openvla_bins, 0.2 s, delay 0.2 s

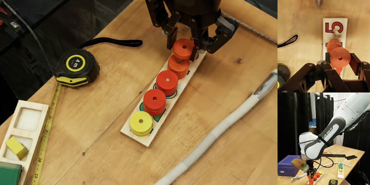R 72 -72 584, -1 49 87, 85 47 -25, 35. Camera 568, 0 -46 -89

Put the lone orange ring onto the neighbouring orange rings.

129 128 128 128 129 128 1
